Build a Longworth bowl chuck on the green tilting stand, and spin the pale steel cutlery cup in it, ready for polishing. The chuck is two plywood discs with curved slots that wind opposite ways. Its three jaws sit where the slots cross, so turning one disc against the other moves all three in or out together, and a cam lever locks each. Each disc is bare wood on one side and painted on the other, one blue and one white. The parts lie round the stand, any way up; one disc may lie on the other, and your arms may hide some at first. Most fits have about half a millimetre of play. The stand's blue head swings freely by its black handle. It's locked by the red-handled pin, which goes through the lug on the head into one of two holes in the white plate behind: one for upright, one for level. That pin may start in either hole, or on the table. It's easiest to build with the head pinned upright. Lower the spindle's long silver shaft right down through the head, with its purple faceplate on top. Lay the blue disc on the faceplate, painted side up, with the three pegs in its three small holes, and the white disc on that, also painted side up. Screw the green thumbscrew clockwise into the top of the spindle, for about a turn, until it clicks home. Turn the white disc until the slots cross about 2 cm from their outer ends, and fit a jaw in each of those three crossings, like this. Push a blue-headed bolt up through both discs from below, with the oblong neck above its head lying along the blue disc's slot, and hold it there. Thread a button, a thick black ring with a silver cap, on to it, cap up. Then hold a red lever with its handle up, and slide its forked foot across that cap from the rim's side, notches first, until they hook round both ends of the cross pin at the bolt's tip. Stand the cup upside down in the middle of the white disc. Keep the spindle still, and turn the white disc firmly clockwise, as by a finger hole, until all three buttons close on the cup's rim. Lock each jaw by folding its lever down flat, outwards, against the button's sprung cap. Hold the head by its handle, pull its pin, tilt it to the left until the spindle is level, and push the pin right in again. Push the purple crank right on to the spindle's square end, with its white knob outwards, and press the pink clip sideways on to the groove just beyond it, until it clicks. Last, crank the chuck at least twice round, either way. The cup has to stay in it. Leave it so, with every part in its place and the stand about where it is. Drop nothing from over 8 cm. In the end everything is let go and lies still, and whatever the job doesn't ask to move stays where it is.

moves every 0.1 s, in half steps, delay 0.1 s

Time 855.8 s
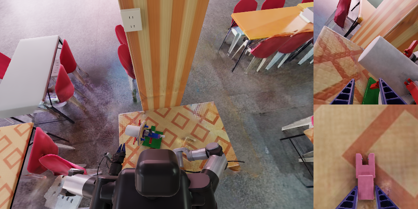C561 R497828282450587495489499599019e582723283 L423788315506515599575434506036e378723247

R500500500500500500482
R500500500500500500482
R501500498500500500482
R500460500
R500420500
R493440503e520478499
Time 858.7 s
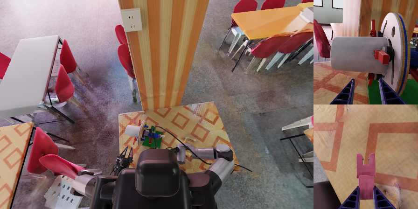C561 R492806283439579495544539581019e591718278 L440788308527492596596491472036e387735246

R495488507489520502490 L518502491510506517500
R494486505488518504490 L518502491509506516500
R495484507482524505490 L527500489513510524500e507508490
R497488508488518504490 L521500490510508517500e504506488
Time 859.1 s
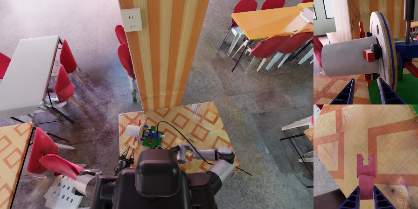C561 R491803285437578497556548567019e593719276 L445787306535488593594510466036e389737245

R495488507488518504490 L516502491510506517500
R492482509482524505490 L525502488513508524500
R494486508488518504490 L518502491507506517500
R496488509488518504490 L521502490510508517500
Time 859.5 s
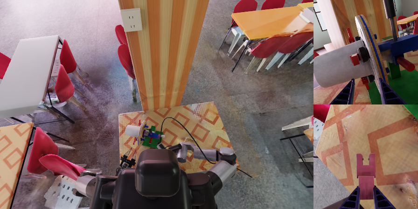C561 R490800286435576498563556554019e594719275 L448788305540487591590525464036e389738245

R496484509482524505490 L527500489513510524500
R498488510488518504490 L518502491507508517500
R498488510488518504490 L518500491509508516500
R495484511482524505490 L525500488515510525500
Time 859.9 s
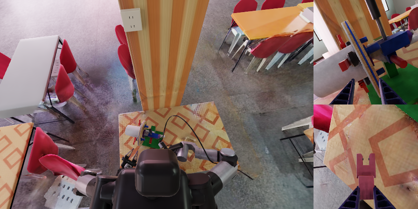C561 R490797288432574499568563538019e595719273 L452788303548486587583541461036e390738245

R496488509488518504490 L521502490510508517500
R498486510488518504490e505508486 L521502490509508516500
R497482515482524505490 L526502487513510524500
R498488510488518504490 L518502491509506516500
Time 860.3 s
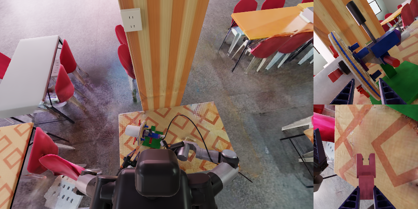C561 R489794290430572502571568519019e596719271 L457788301555487582572557461036e390738246

R499490512488518504490 L518500491509506516500
R498484513481524506490 L528500488513510524500
R498488513487516505490 L518500491510508517500
R500490514488516504490 L518500491510508517500
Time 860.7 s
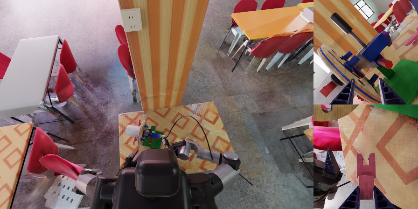C561 R489792292428570503570572503019e597720270 L461788300561488579562569462036e389737247

R499486519484524506490 L525502488512510525500
R500488514487518505490 L518500491507508517500
R501488513487516505490 L520498489509508516500
R502486518481524506490 L526500487513510524500e492494494
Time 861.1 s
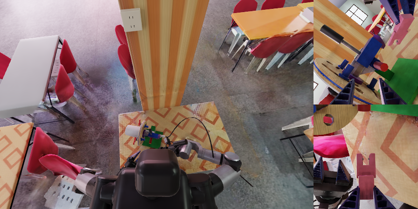C561 R488789295426567506566574485019e598719268 L465789298567492574547581465036e388736248

R503490514488518504490 L520498489509506516500e493496493
R501488516487518505490 L504498498
R502484521480524508490
R503490517488516504490
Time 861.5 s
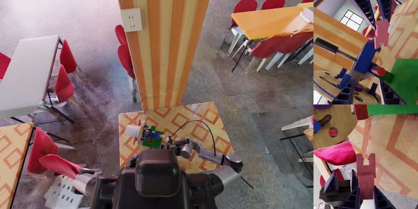C561 R488786298424565509559573465019e599719267 L467788297570494572541585467036e387735248

R503492517488516504490
R502486521480522508490
R505490518487516505490
R506490519488516504490e503506485
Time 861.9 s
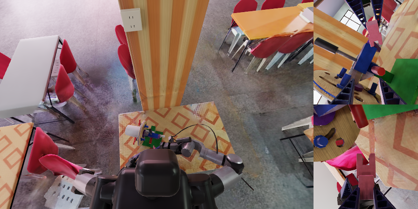C561 R489784301423563511551571452019e600719266 L467788297569494572541585467036e387735248

R505486521483524507490e504508483
R501490516487518508490
R504490515487516505490
R508488523481520506490
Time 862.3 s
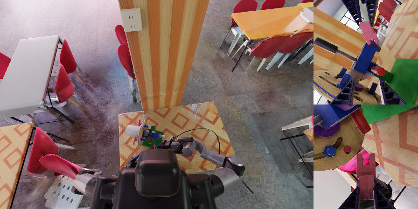C561 R490781305422561515540566437019e600719263 L467788297569494572541585467036e387735248

R506490519488516506490
R508492520487518505490
R510490521482520509490
R508490520487516508490
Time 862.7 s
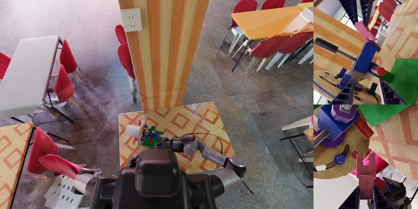C561 R491778309421558518527560425019e601719262 L467788297569494572541585467036e387735248

R510494521487516505490
R510488524483520507490
R510490521485518507490
R511492520485516507490
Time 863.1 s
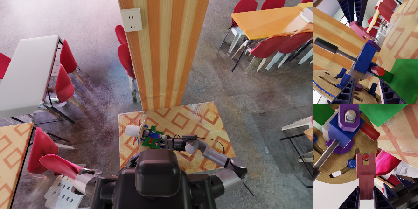C561 R493777313421557522515553416019e602719261 L467788297569494572541585467036e387735248

R511492522484518509490
R511494522487518508490
R512494518487516508490
R512494518485514507490
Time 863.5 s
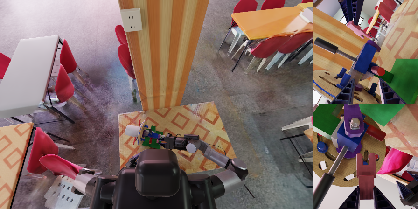C561 R495775317420554525501544410019e602718260 L467788296569494572541585467036e387735248

R512496518488514506490
R509496516491512506490
R508498513491510503490
R508498513492510504490
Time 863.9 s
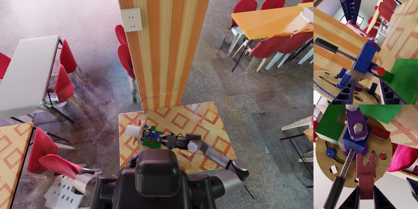C561 R496774320420553528491536407019e603719259 L467788296569494572541585467036e387735248

R506498512494508505490e498510489
R508500510492508504490
R506498509493506503490
R504502508
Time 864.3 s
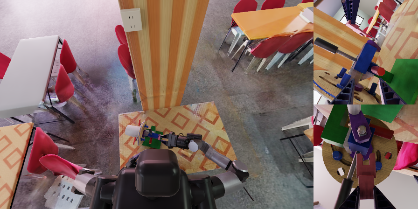C561 R498773321420552529486531406019e603719258 L467788296569494572541585467036e387735248

R503504507499504502490
R501504506499504502490
R501506506496504502490
R503506507
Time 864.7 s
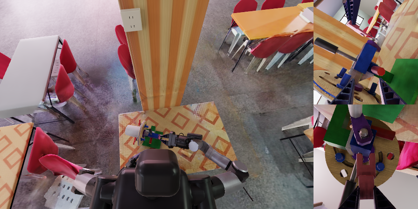C561 R498774323420552530483529406019e602720258 L467788296569494572541585467036e387735248

R503506507496502502490
R501506506
R501506506499504502490
R502506504499504502490
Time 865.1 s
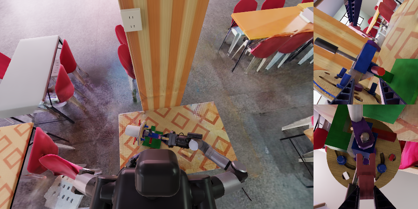C561 R498775324420551531482528406019e602721257 L467788296569494572541585467036e387735248

R502506504496504502490
R503506507
R503506507
R501504503
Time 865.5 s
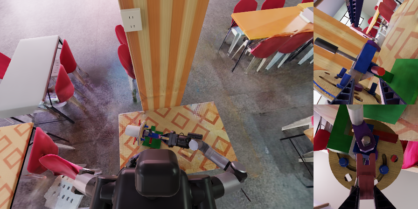C561 R499777325420551531480526406019e601722257 L467788296569494572541585467036e387735248

hold
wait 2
R500502500499502502490
R499504497
R500506500
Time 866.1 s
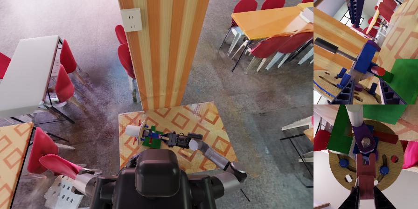C561 R499777324420551532479525406019e601723257 L467788296569494572541585467036e387735248

R501506503
R501508503
R502508501
R502504501
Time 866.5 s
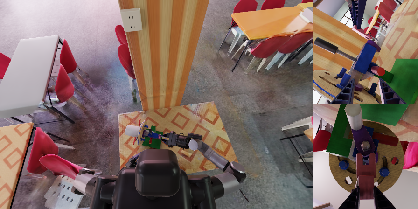C561 R499778325420551532479526406019e600724256 L467788296569494572541585467036e387735248

R501504503
R498504503
R496504502
R498504503
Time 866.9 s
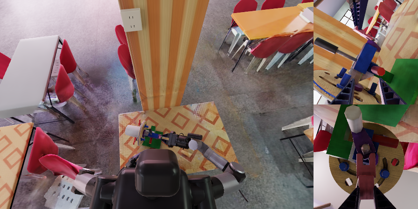C561 R499779325420551532478525406019e600724256 L467788296569494572541585467036e387735248

R499508502
R500508500
R500506500
R502508501
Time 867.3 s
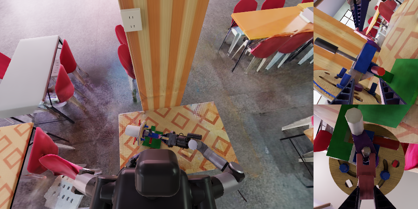C561 R499780326420551532479526406019e599725256 L467788296569494572541585467036e387735248

R502508501
R501506503
R501506503
R501506503
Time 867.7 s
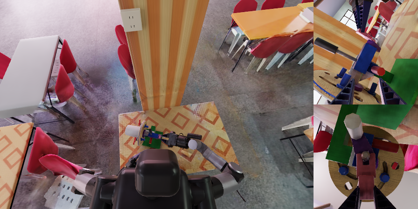C561 R499782326420551532479526406019e598726256 L467788296569494572541585467036e387735248

R502506501
R500500500
R500500500
hold
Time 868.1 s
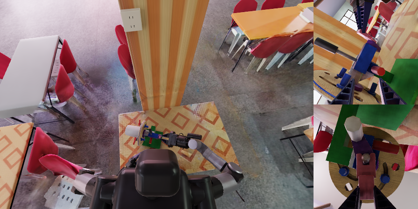C561 R499782326420551532479525406019e598727256 L467788296569494572541585467036e387735248

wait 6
R500502500
R502504501
hold
hold
hold
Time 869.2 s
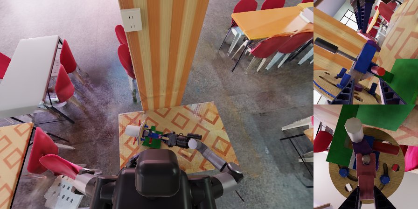C561 R499783326420551532479526406019e598727256 L467788296569494572541585467036e387735248

hold
R500504500
R499506502
R499504502
R500504500
R502506501501498498490
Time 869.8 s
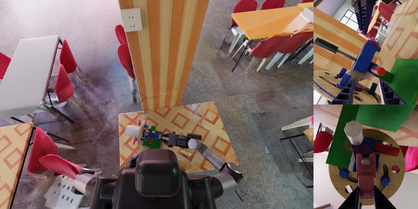C561 R499784326420551532479526406019e597728256 L467788296569494572541585467036e387735248

R501506503
R500500500
hold
hold
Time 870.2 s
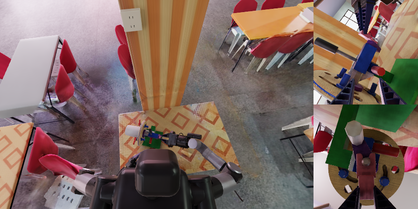C561 R499784326420551531480526406019e597728256 L467788296569494572541585467036e387735248

hold
hold
R500502500500500500514
R500502500500500500514
R500502500500500500510
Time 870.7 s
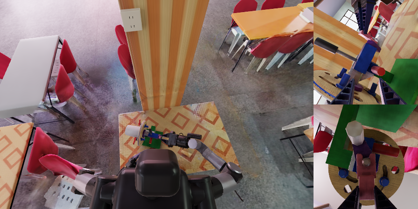C561 R499784327420551532479526406030e597728256 L467788296569494572541585467036e387735248

hold
hold
hold
R509496497
R523494494498500499500
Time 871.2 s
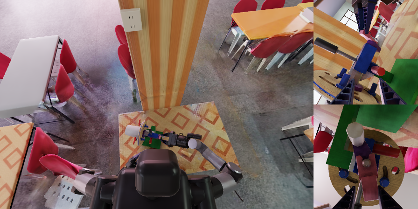C561 R500784326420551531480526406031e598727256 L467788296569494572541585467036e387735248

R529492496
R525492495499500497500
R522504500499502494500
R517514507499502494500
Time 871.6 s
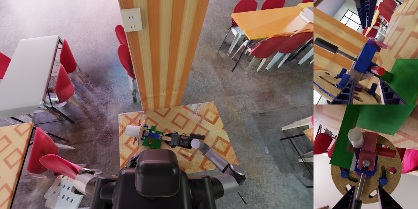C561 R505784325422553532480526406031e600725255 L467788296569494572541585467036e387735248

R512518508499502494500
R510518507500500493500
R511516505499500494500
R508510506
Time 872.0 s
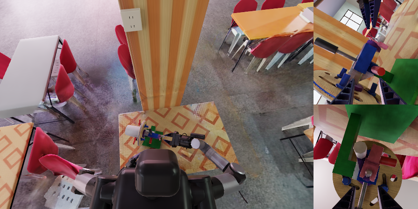C561 R507787327424557532480526406031e600724256 L467788296569494572541585467036e387735248

R507510505498502496500
R504510505499502494500
R505512506
R504510505499500497500
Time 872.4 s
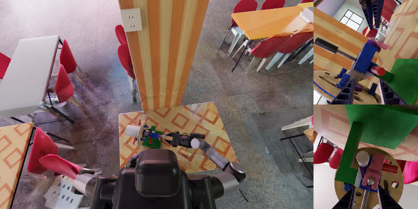C561 R509790328426559532480526406031e600724257 L467788296569494572541585467036e387735248

R505508503498502496500
R502506504
R502506504499500497500
R502508504
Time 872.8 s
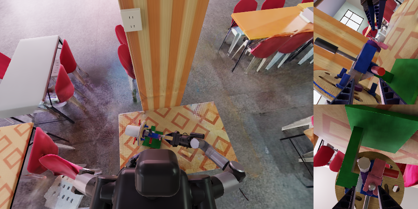C561 R510792329428561532480526406031e600724258 L467788296569494572541585467036e387735248

R503506502499502497500
R502506501
R501504503
R502504504499500497500
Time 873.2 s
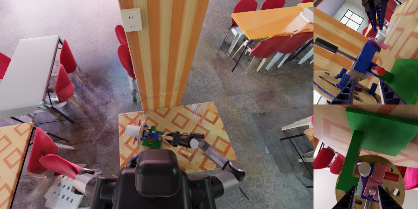C561 R510793329429563533479526406031e600724258 L467788296569494572541585467036e387735248

R502504504
R502504504
R502506504498500499500
R501506503
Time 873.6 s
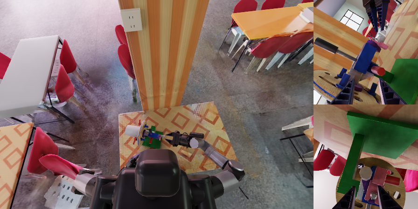C561 R511795330430564532479526406031e599724259 L467788296569494572541585467036e387735248

R501504503499502497500
R502504501
hold
hold
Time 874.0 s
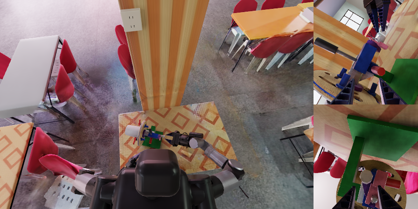C561 R511795330431565533479526406031e599724260 L467788296569494572541585467036e387735248

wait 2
R493504503
R489508505
R488508504
R489506505
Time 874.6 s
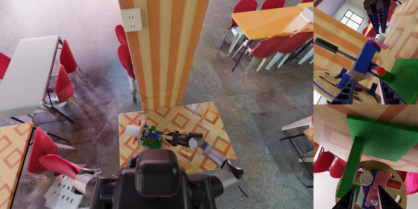C561 R510797331431565533479526406031e598724261 L467788296569494572541585467036e387735248

R491506503
R491506503
R496504502
R496502502
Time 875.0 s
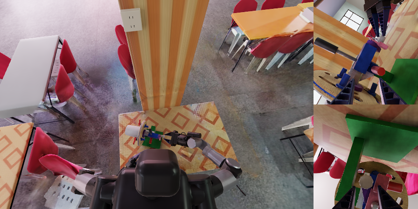C561 R508798331431565533479526406031e597726262 L467788296569494572541585467036e387735248

R495504504
R493506503
R493506503
R493504503
